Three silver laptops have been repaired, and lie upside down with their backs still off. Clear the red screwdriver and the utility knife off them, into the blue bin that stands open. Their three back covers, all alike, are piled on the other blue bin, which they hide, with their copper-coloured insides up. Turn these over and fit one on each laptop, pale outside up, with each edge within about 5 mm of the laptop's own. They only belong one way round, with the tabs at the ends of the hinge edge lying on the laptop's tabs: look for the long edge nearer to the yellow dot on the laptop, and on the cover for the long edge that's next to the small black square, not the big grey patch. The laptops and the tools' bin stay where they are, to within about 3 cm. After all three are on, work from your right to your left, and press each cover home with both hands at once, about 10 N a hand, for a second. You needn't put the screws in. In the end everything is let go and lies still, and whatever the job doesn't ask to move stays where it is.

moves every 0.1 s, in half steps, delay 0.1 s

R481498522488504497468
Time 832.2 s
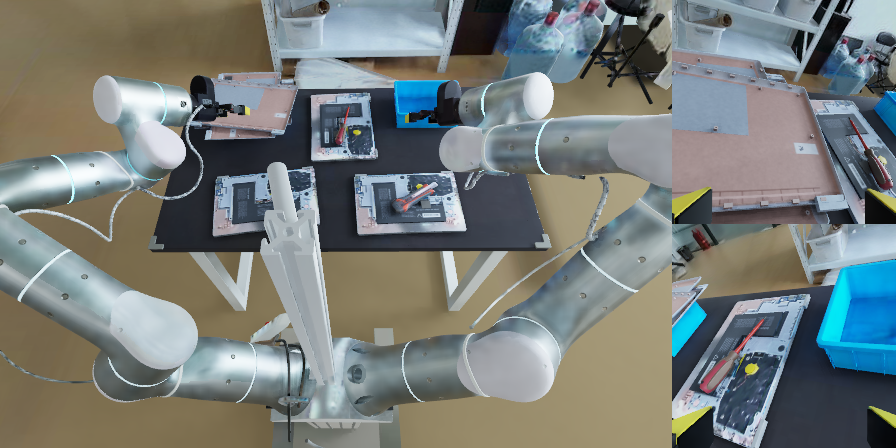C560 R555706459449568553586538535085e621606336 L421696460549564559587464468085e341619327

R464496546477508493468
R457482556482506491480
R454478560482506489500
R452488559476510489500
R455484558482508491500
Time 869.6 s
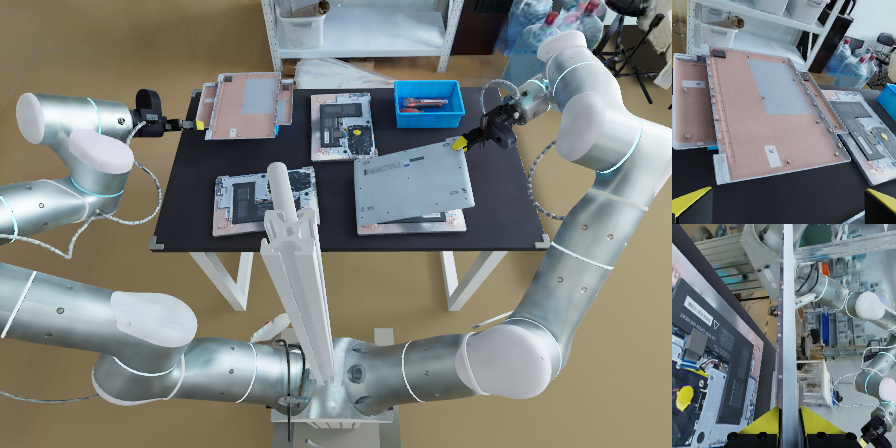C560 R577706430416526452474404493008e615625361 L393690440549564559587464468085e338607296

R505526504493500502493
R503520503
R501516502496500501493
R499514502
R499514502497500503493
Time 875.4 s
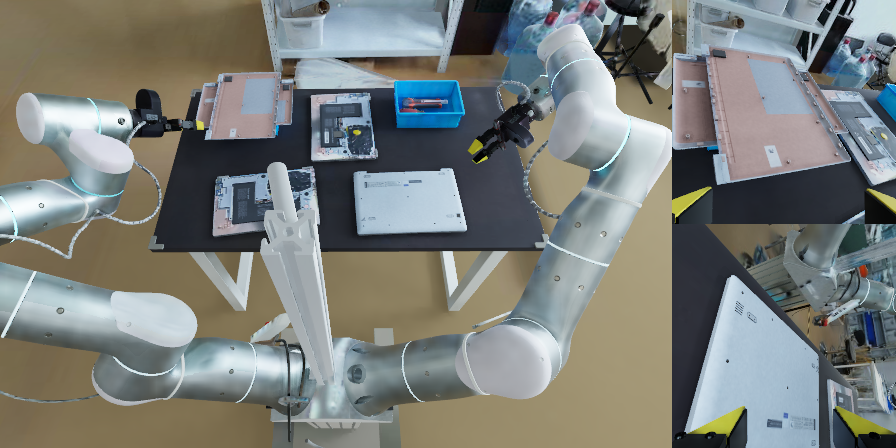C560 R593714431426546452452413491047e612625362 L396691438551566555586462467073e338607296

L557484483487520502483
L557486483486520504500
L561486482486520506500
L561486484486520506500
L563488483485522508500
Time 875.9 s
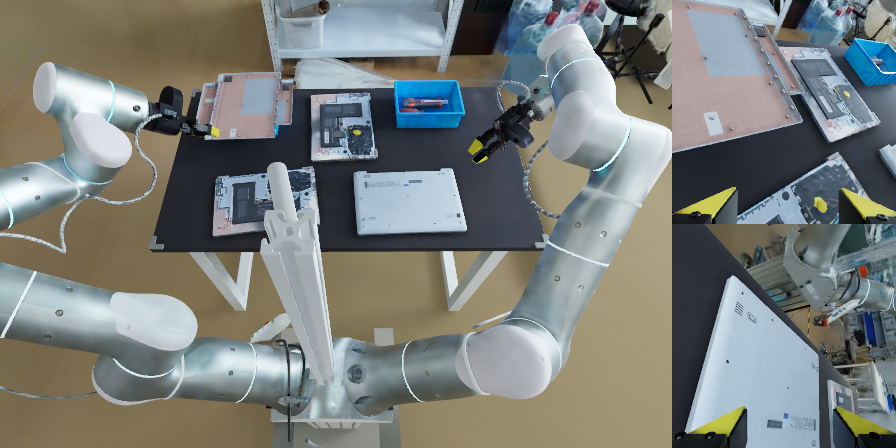C560 R593714431426546452451413491047e612625362 L412690431556575534581459458056e339608298

L564492481487522511500
L556492487489518509500
L557498481487518515500
L561508476485522523500
L547500486494518515500
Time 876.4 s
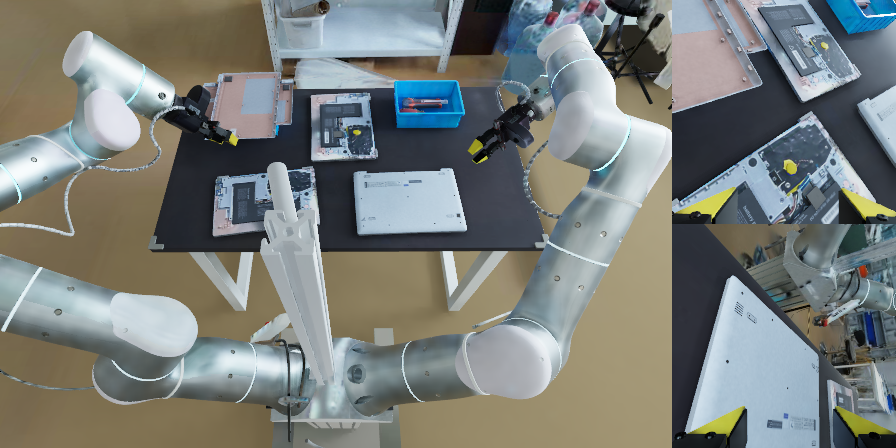C560 R593714431426546452451413491047e612625362 L425692424549586512579463450056e339610306

L543500494497514518500
L539520480492516529500
L550522479495520534500
L547522486498518535500
L538524490502516536500
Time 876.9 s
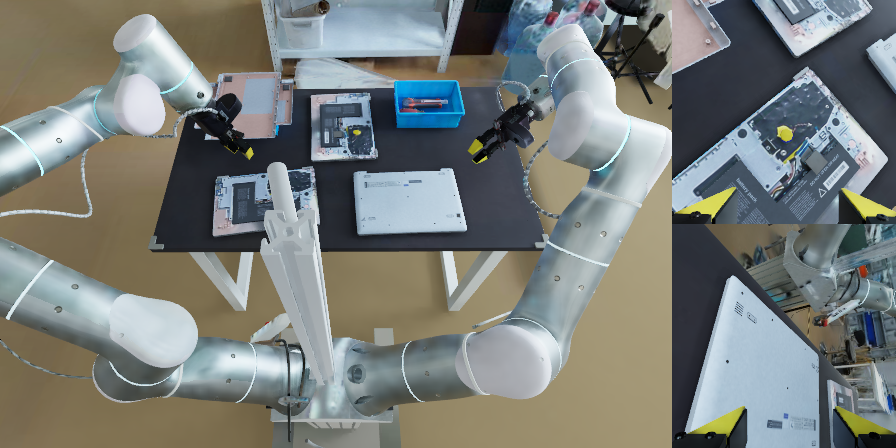C560 R593714431426546452451413491047e612625362 L432698419526597503579481442056e342612317

L535528493504516537500
L528530496509514536500
L525532499511512536500
L520532502512512537500
L519532505515512535500
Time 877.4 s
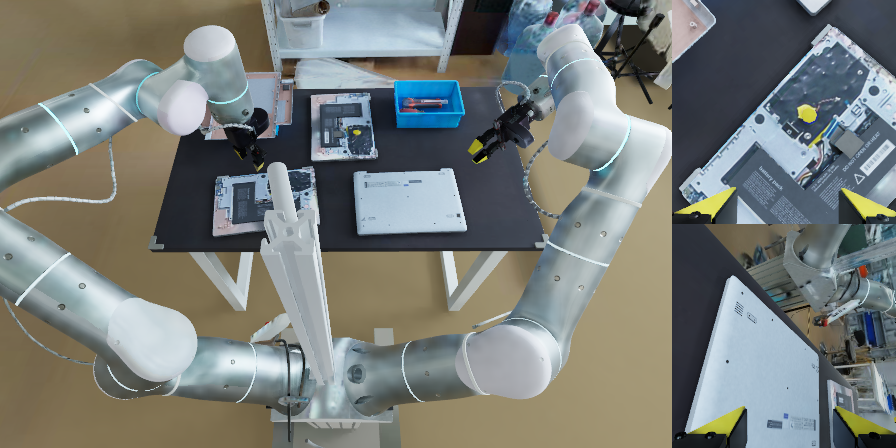C560 R593714431426546452451413491047e612625362 L436706419492599509575512435056e350612329

L516530509515512533500
L513532512517510534500
L512530516522510533500
L510530515522510533500
L510530515522510531500
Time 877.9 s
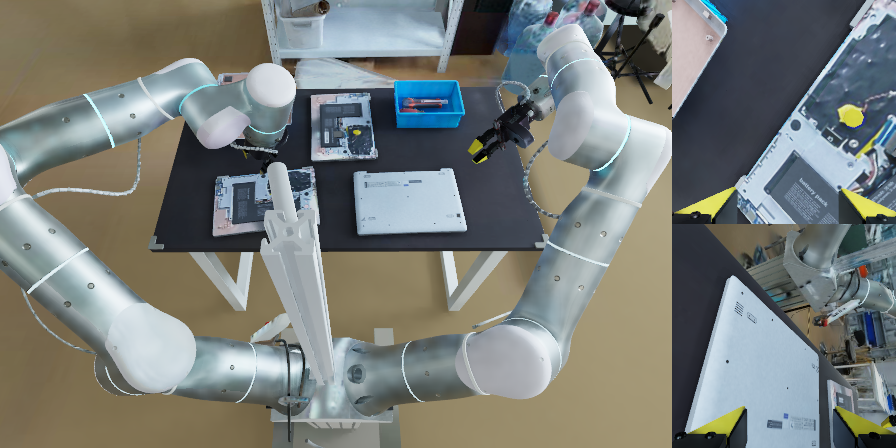C560 R593714431426546452451413491047e612625362 L436712424464589528562545436056e361611338

L512528518525512530500
L511524520525512528500
L513522520525512528500
L514520523528512527500
L517520521530514527500
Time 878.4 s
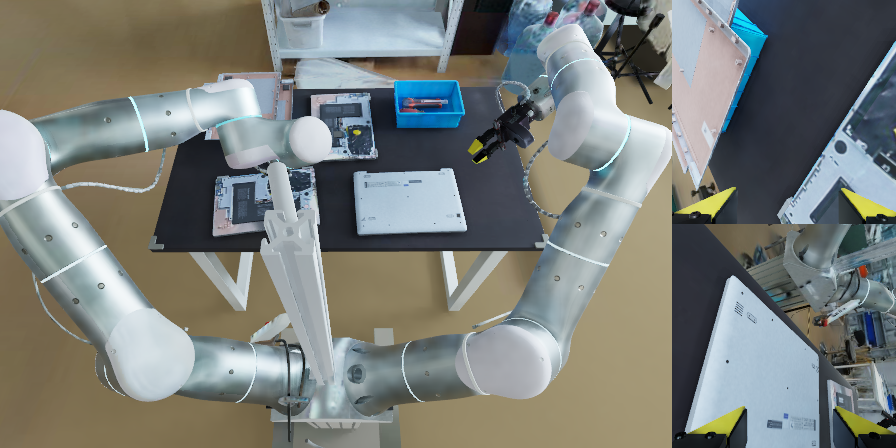C560 R593714431426546452451413491047e612625362 L436716431448567552543574448056e373610345

L515518521528514525500
L517516521529514523500
L516512525531514523500
L516514525531514523500
L518514524529514521500
